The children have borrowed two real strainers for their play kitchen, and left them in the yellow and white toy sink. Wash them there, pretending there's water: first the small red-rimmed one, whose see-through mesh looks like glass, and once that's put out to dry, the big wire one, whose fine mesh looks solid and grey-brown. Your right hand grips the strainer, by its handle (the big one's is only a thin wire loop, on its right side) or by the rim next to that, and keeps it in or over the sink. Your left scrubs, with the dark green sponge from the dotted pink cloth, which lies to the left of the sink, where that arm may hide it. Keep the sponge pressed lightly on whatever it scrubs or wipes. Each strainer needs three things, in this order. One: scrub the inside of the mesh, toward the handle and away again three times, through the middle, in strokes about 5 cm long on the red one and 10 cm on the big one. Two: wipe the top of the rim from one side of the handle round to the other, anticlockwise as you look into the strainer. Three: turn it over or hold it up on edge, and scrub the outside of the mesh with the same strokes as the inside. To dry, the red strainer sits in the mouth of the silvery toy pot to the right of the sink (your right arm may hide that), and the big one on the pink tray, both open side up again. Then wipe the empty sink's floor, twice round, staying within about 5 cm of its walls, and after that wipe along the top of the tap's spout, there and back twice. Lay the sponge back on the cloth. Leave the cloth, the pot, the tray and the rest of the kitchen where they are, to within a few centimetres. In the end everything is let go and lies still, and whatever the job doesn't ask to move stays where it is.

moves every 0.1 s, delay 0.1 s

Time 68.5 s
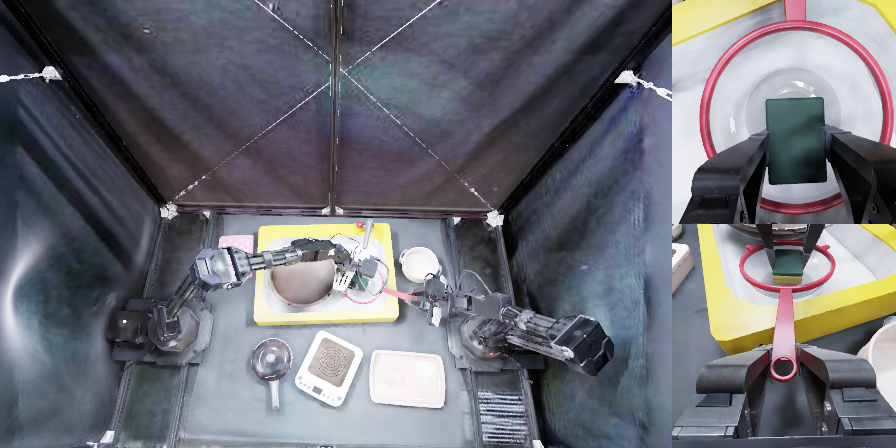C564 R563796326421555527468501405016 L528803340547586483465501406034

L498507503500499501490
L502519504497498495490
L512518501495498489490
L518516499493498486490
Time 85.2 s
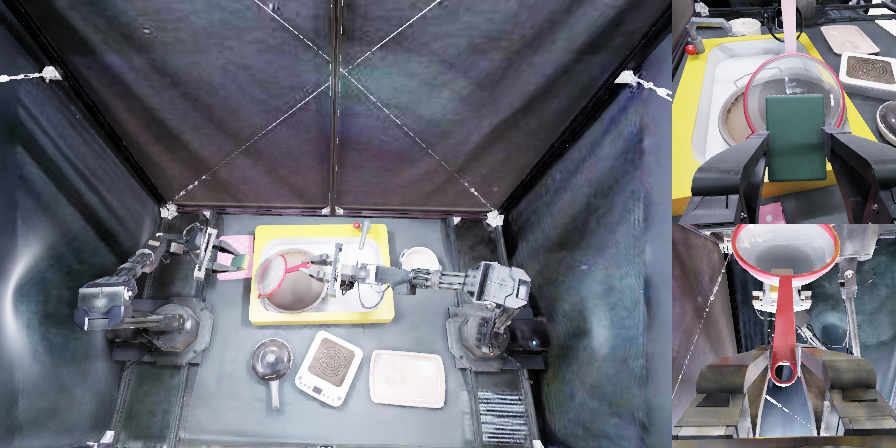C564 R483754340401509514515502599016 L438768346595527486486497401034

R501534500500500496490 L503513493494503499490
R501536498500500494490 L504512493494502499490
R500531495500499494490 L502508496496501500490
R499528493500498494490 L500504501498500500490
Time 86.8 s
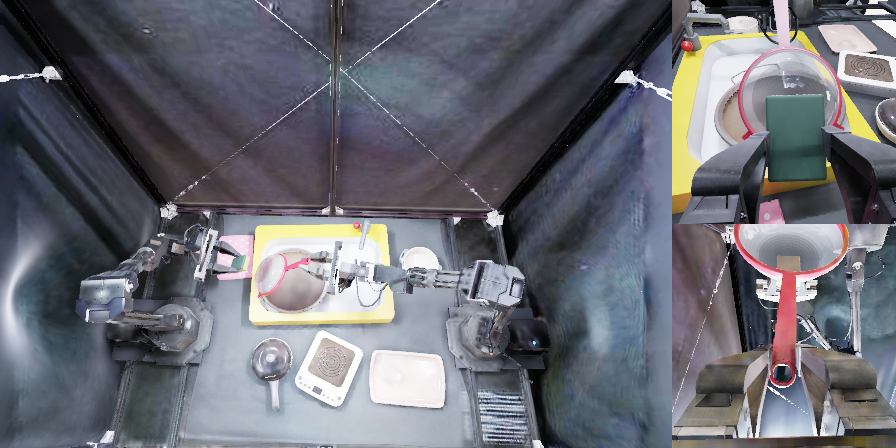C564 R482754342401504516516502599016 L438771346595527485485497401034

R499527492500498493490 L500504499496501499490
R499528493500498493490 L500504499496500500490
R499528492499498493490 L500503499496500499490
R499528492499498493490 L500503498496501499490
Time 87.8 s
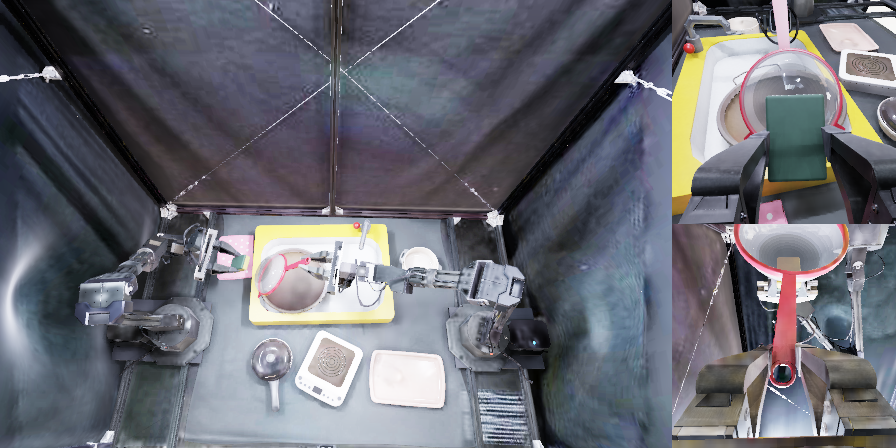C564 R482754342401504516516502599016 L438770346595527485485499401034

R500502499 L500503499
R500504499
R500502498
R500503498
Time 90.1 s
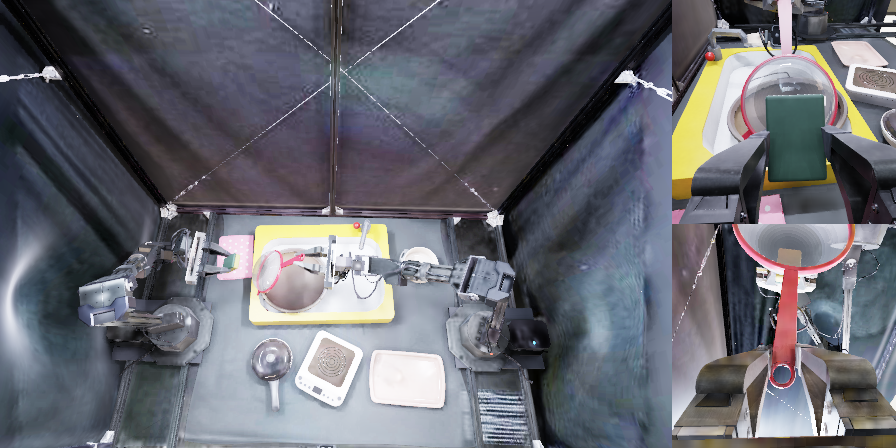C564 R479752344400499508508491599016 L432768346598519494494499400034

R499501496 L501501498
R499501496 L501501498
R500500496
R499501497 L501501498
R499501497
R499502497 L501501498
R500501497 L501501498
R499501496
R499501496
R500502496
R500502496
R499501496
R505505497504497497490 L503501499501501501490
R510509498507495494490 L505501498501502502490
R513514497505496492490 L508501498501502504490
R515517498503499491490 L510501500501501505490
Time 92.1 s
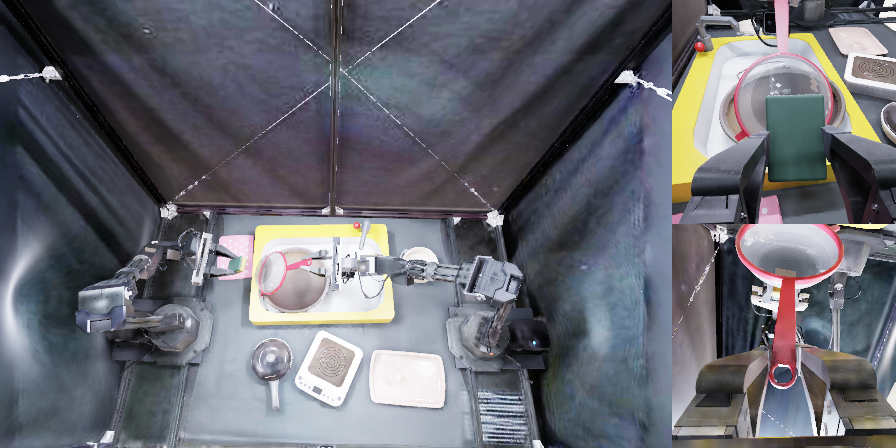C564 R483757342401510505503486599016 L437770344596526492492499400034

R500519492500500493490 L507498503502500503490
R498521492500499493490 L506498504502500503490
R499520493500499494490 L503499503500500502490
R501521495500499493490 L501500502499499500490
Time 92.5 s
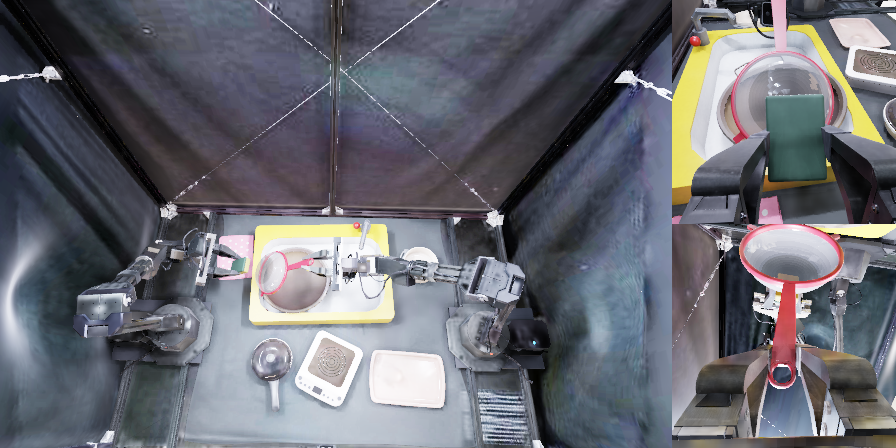C564 R483758343401513506505486599016 L439771344595530491491500400034

R501522495500499493490 L500499503
R500521493500498494490 L500499503
R500519493501498495490
R500521493501498495490
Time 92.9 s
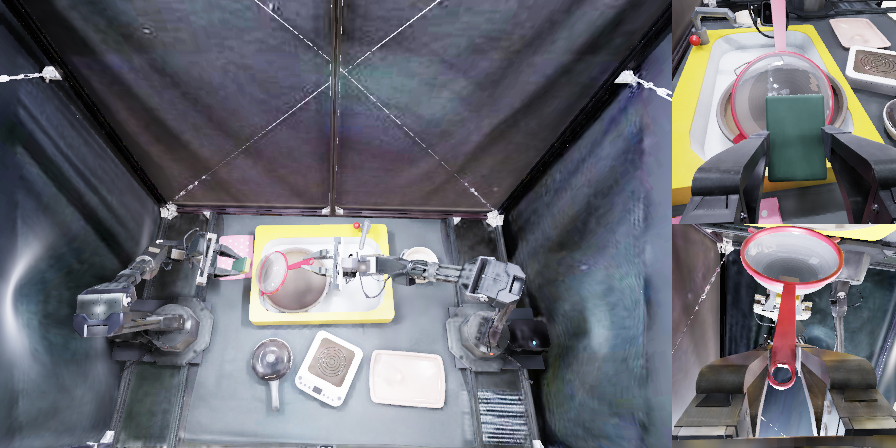C564 R484758343401514507505486599016 L439771344595530491491499400034

R500521493500499495490
R500520493501499495490
R500520492501498495490
R500519493501498495490
R500520492500498495490
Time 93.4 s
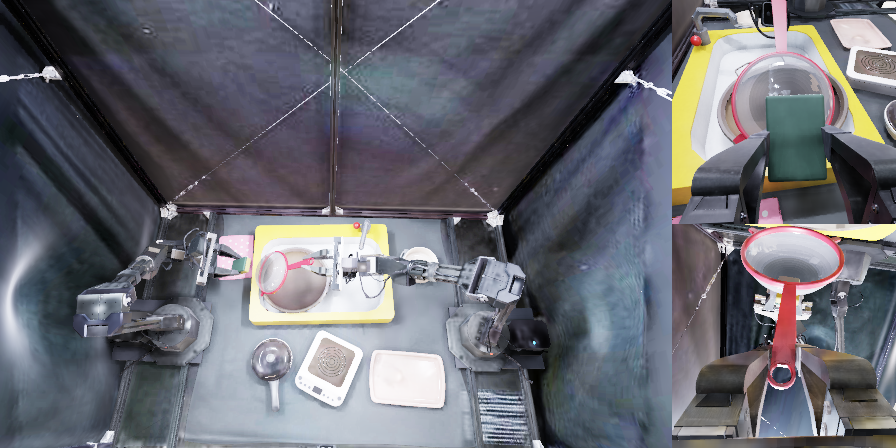C564 R484758343401514507505486599016 L439771345595530492492499400034

R500519493500498495490
R500520493501498495490
R499519492501498495490
R499519492501498495490
R500520492501498495490
R500500500500500500490 L500500500
hold
R500503499
R500503499
R503495498 L497500500499499499490
R506486498500500500490 L494500499498498498490
R504477497500501501490 L493499500499498497490
R502466497501501503490 L493500498499499497490
R496470496500500504490 L494500497
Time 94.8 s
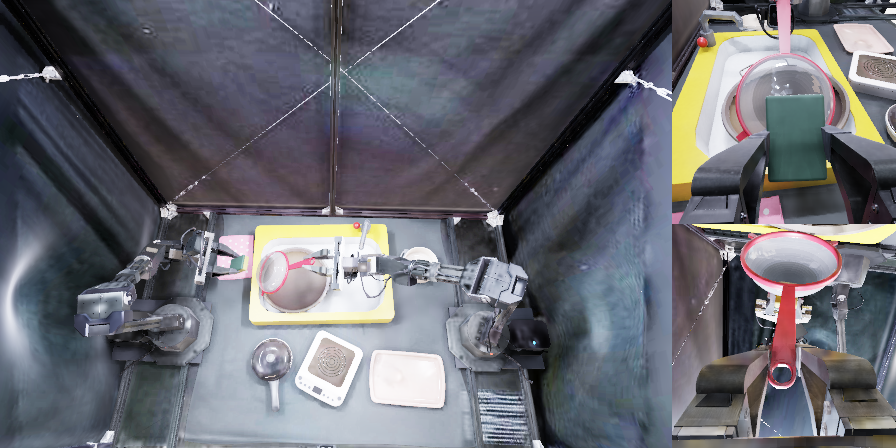C564 R484758343402518508506488599016 L438770345596528494494498400034

R489474494500500505490 L494500497500500497490
R485480494500500506490 L494500497
R483488494499501507490 L494500497499499498490
R489500495500500505490 L495501497
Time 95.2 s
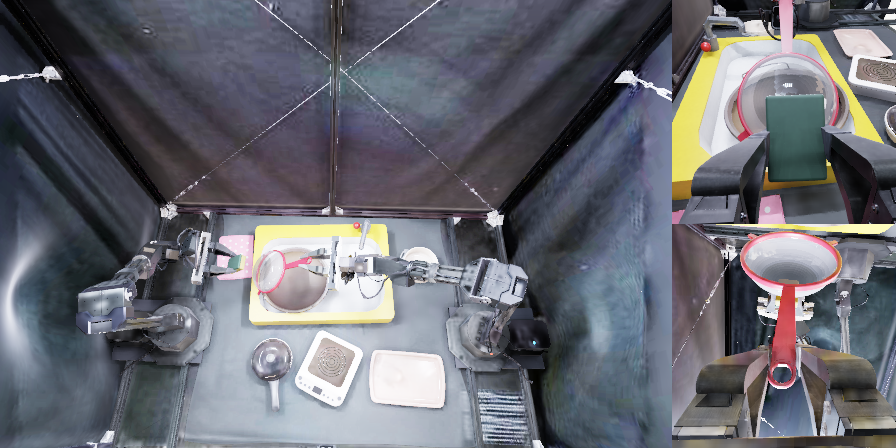C564 R481757343402518510508491599016 L436769346597525494494499400034

R495505495500500503490 L496501497500500498490
R499494498501500504490 L498500497
R500487500501500504490 L500500497501501499490
R501486500501499504490 L500500497
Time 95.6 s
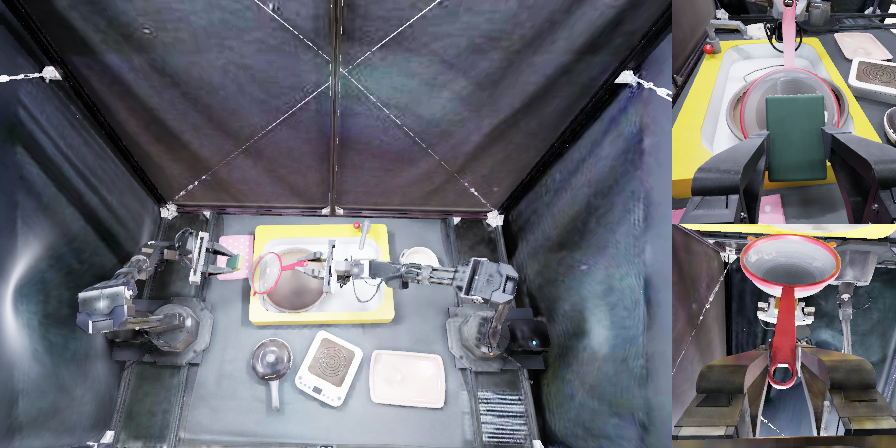C564 R479760343402516511510491599016 L435769346597523495495499400034

R500486499501499504490 L500501498
R500486500501500504490 L500501498
R501486500502500503490 L500501498
R501486499502499503490 L500501498
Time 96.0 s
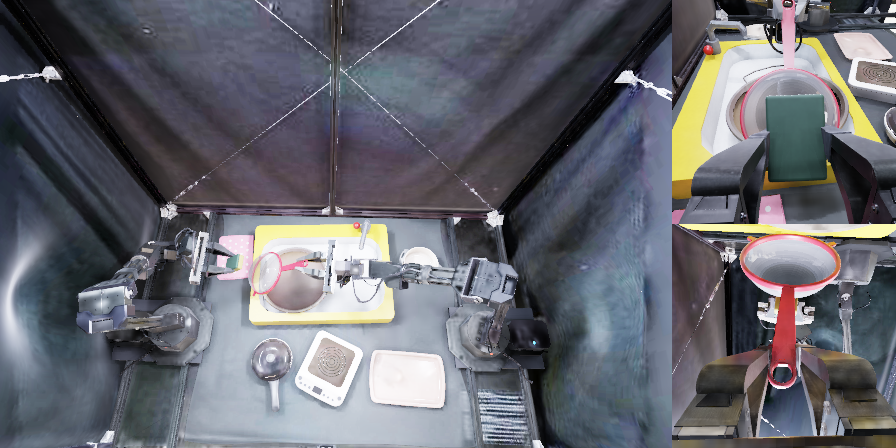C564 R479760343402516511510492599016 L435769346597523495495499400034

R501486499502499503490 L500501498
R501485499501499504490 L500501497
R501486499501500504490 L500501498
R501486499501499503490 L500501498
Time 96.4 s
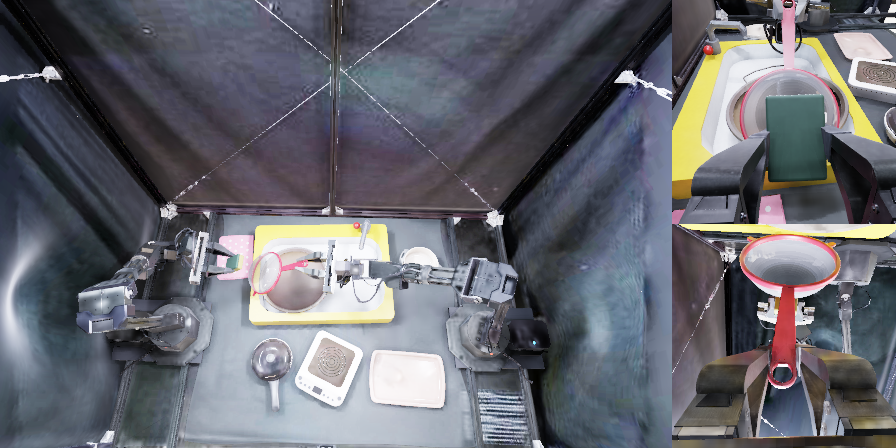C564 R479760343402516511510492599016 L435769346597523495495499400034

R501485499501499503490 L500501498
R501487498502499503490 L500501498
R501485500502500504490 L500501498
R501484500501500504490 L500501498
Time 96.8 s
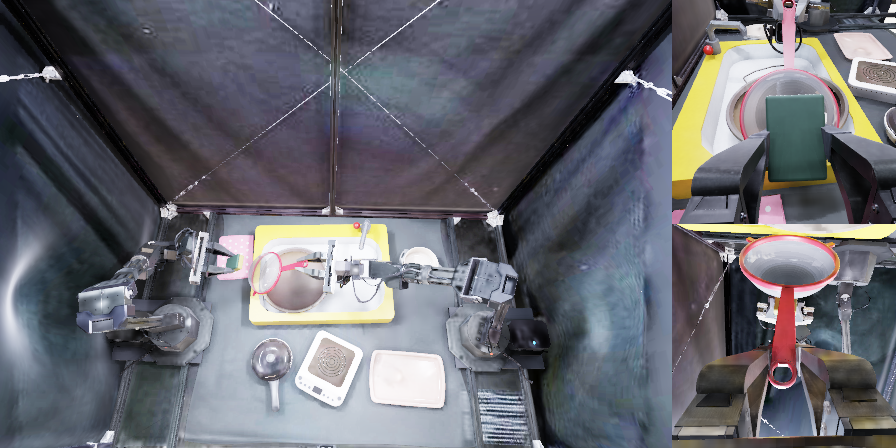C564 R479760343402516511509491599015 L435769346597523495495499400034

R500486498501499503490 L500501498
R500486498501499503490 L500501498
R501485499501499504490 L500501497
R501485499501500504490 L500501497
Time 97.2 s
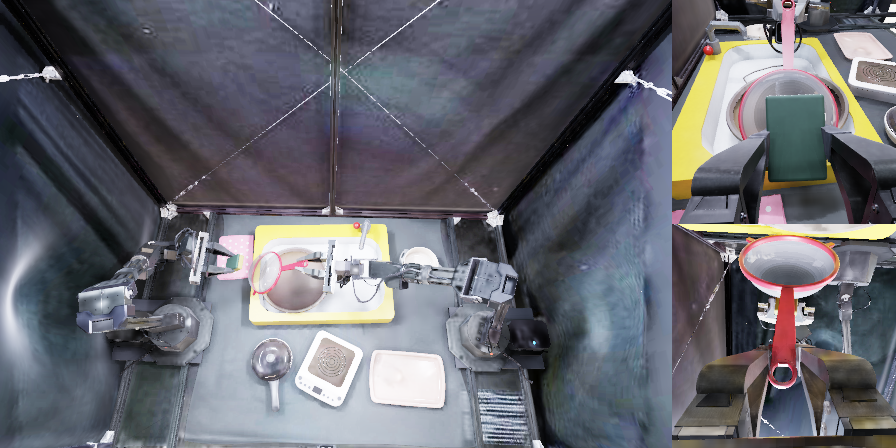C564 R479761343402516511510491599015 L435769346597523495494500400034

R501485500501500504490 L513510496501501503490
R501485499501499504490 L525519494503502507490
R501486498502499503490 L531524492502503506490
R501487499502499503490 L528526494501502504490
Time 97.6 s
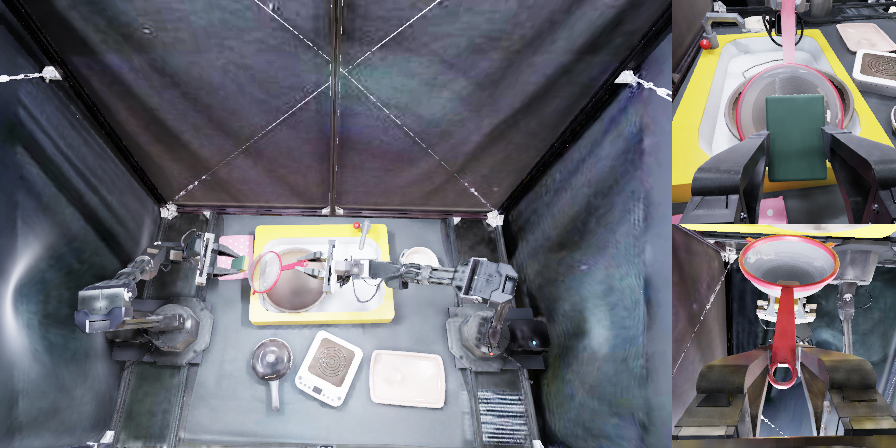C564 R479760343402516511510492599015 L439773345596528494494502400034

R500486498501499503490 L517523496499501499490
R501485499501499504490 L509518496499500496490
R501486499501500504490 L500513498498499494490
R500485498502499504490 L495512499498498493490
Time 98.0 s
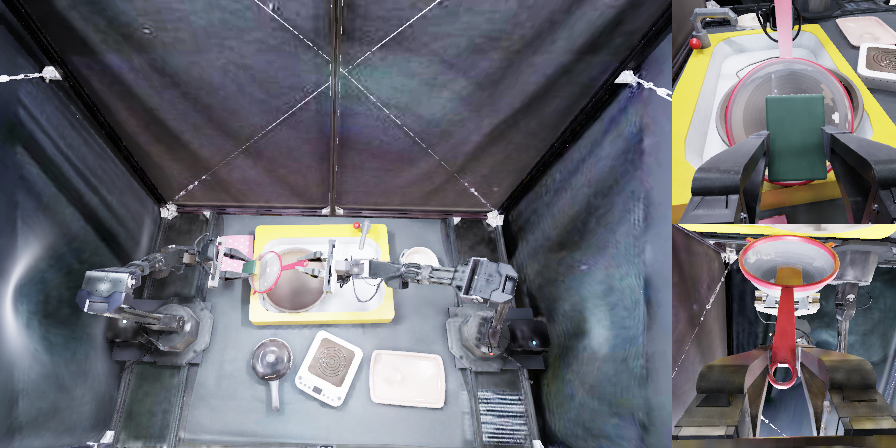C564 R479761343402516511510492599015 L445778345597525493492504400034

R500486497503499503490 L501505499499499503490
R500486497502499503490 L508497500501500513490
R500488497502499503490 L517489497503501520490
R500491497502499502490 L524483496504502521490
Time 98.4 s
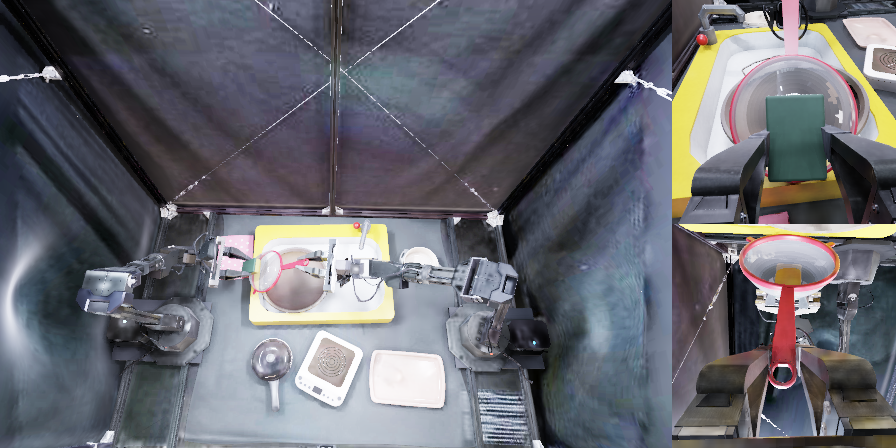C564 R480760344402516512511493599015 L445778347595530496495503400034

R499491494502498502490 L527481494504503519490
R499491494502498502490 L528482492504504518490
R499490495502498502490 L520489492503504513490
R499490495502499502490 L512494494503503509490
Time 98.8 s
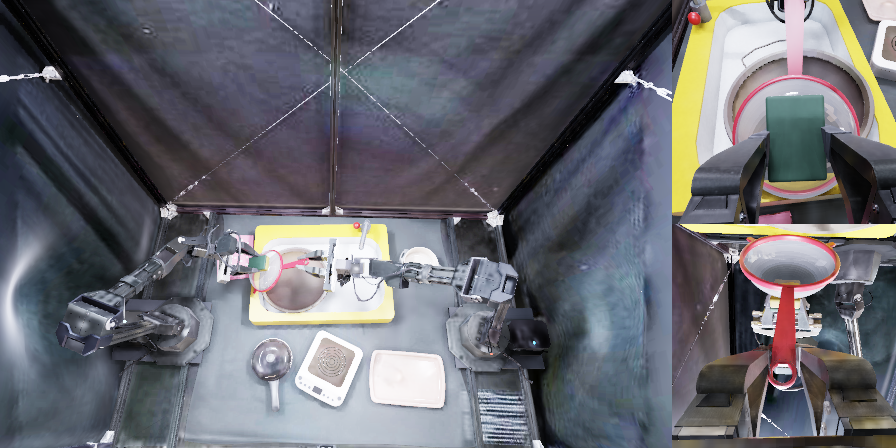C564 R480761344402516512511492599015 L453772346586551498495504400034

R499491495 L498506496500501499490
R499490496502499502490 L487514498498500490490
R499490496501498502490 L479520498496500484490
R499490496501498502490 L475524498495499482490
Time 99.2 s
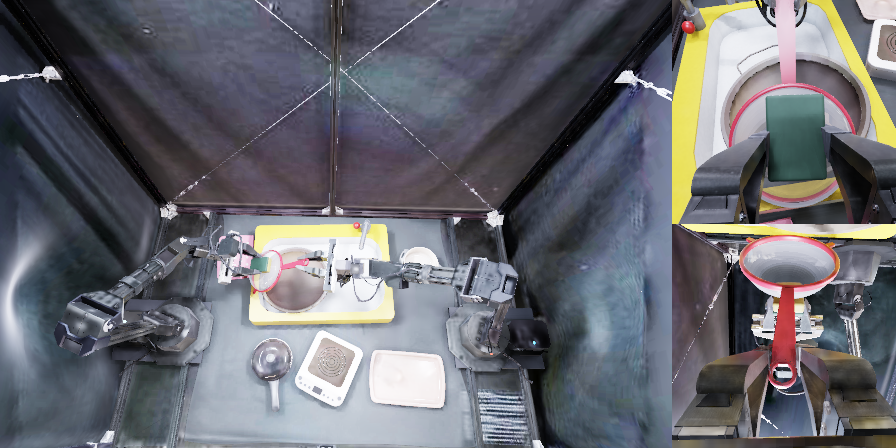C564 R480761344402516512511492599015 L453772345589546496492507401034

R499489496501499503490 L476526496494499482490
R499489495502499503490 L479526494494500483490
R499489496501499503490 L486520493495500488490
R499489496501499503490 L492515492495501493490
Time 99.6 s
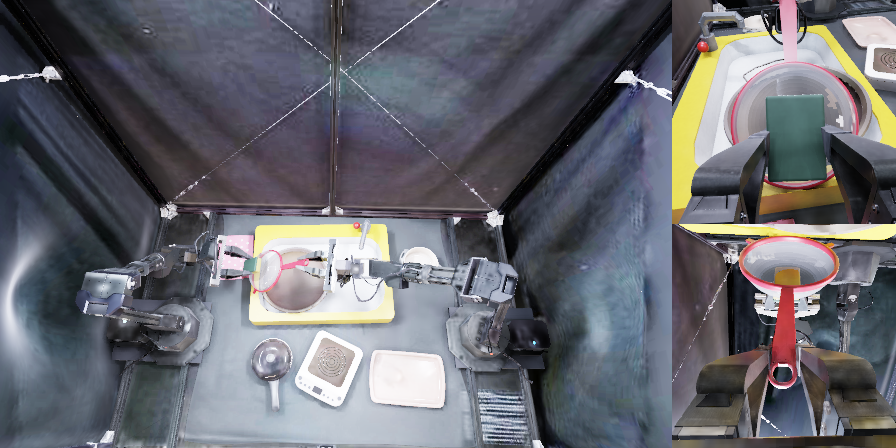C564 R480761344402516512511492599015 L445778347597524496494506400034

R499489496502499502490 L503503493499502504490
R499489496502499502490 L511494495502502513490
R499489496502499503490 L519487494503503520490
R499489496502498503490 L526481493504503521490
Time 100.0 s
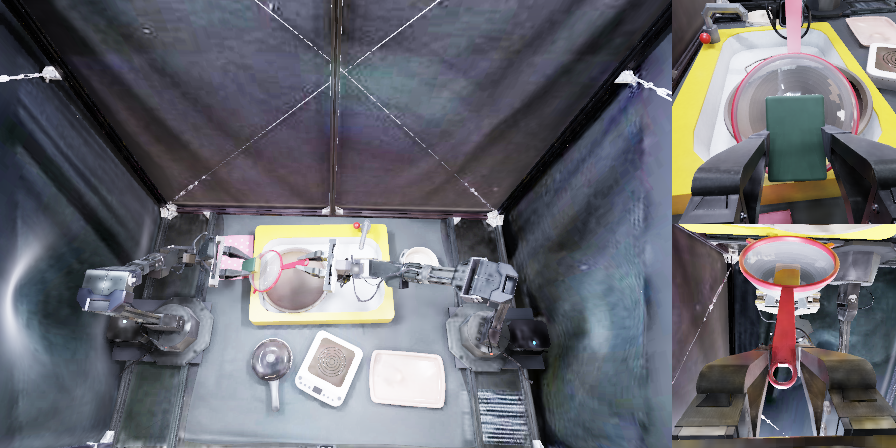C564 R480761344402516512511492599015 L445778347595530497496503400034

R499492496502498502490 L527481492503503519490
R499495496501499501490 L528482491504504518490
R499495495 L520490492503504514490
R499493496 L512495495503503509490
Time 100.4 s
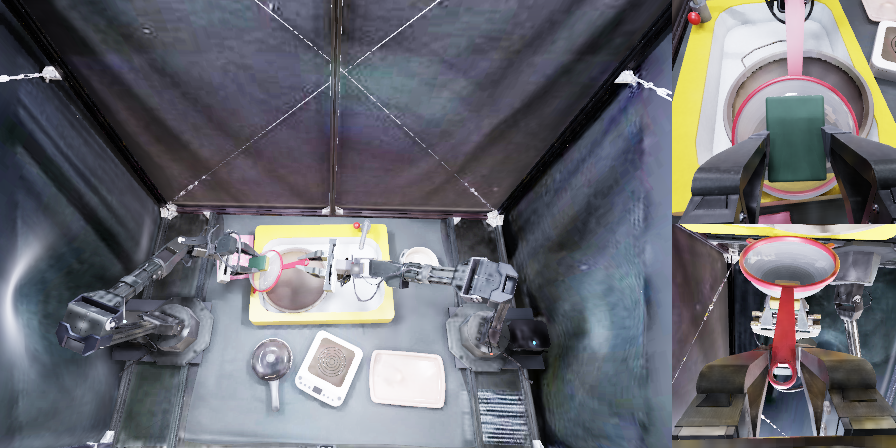C564 R480761344402516512511492599015 L453772346586551498495504400034

R499494495 L498506496500502499490
R499495495 L487514497498501490490
R499494495 L480520497496500484490
R499493496 L475524498494498482490
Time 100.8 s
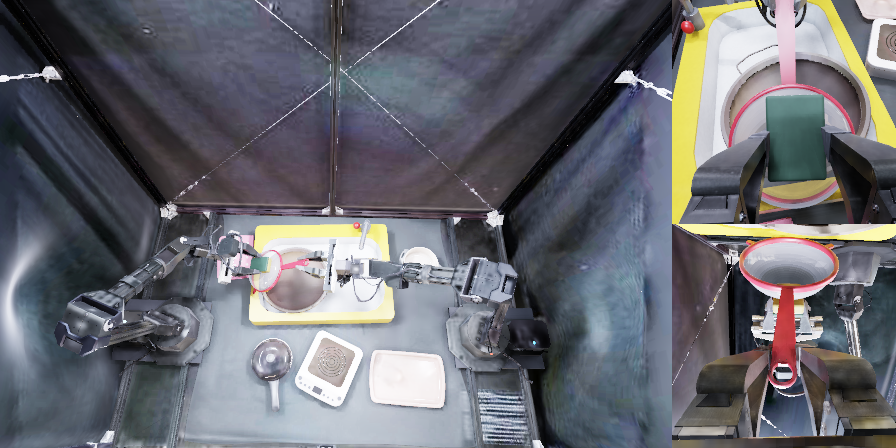C564 R480761344402516512511492599015 L453772345588546496492507401034

R499492496 L476526496494499482490
R499493496 L478526495494500483490
R499494496 L486521493495500488490
R499493496 L492516491495501493490
